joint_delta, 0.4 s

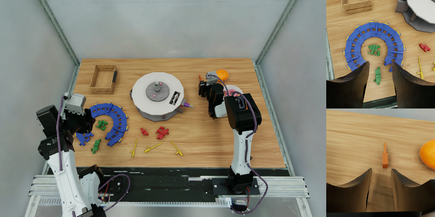R joints 9 125 57 59 -4 -1, 542 -202 37, 96 22 -19, 23 -97 1, 37. L joints 27 41 50 -48 33 25, 225 330 219, 83 -18 -54, -22 -97 -2, 43. Camera -142 -3 941, 50 2 -86, 2 -100 -2

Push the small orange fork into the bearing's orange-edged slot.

R497502501501500506501 L501505499494505504501
